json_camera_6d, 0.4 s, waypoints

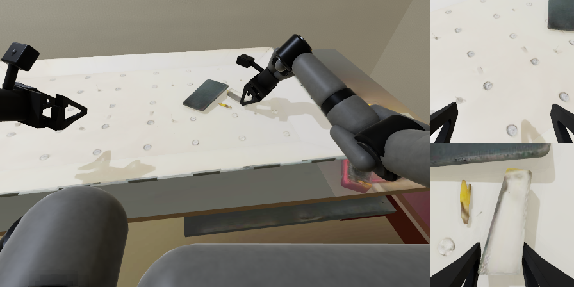R 103 -146 711, -52 44 74, 54 -51 68, 39. L -335 -84 480, 31 -15 94, 92 28 -26, 89. Base. Camera 544, 0 -70 -72
{"right": {"position": [0.103, -0.146, 0.711], "rotation": [-0.668, -0.744, -0.028, 0.535, -0.506, 0.677], "gripper": 0.039}, "left": {"position": [-0.335, -0.084, 0.480], "rotation": [0.221, -0.950, -0.222, 0.924, 0.277, -0.264], "gripper": 0.089}, "base": [0.000, 0.000, 0.000]}

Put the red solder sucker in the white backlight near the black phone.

{"right": {"position": [0.103, -0.144, 0.712], "rotation": [-0.672, -0.740, -0.026, 0.535, -0.509, 0.674], "gripper": 0.054}, "left": {"position": [-0.335, -0.084, 0.480], "rotation": [0.221, -0.950, -0.222, 0.924, 0.277, -0.264], "gripper": 0.089}, "base": [0.000, 0.000, 0.000]}
